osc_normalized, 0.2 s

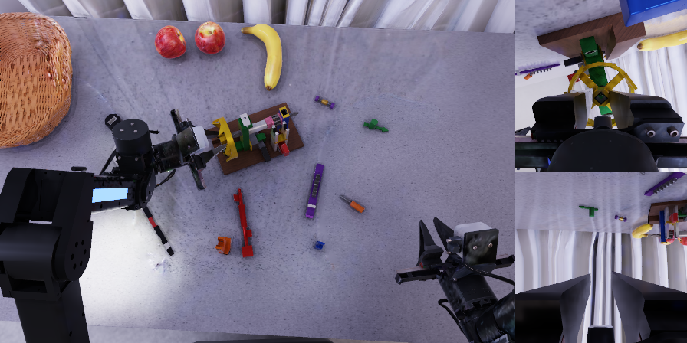R 258 -288 190, 91 9 -41, -10 99 1, 21. L 473 60 83, 39 -89 -25, 91 32 26, 22. Camera 156 -5 766, 34 -1 -94, -3 -100 0

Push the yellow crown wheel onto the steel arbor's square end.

[0.000, 0.000, 0.000, 0.000, 0.000, 0.000, 0.52, 0.008, -0.029, 0.002, 0.000, 0.000, 0.000, 0.79]
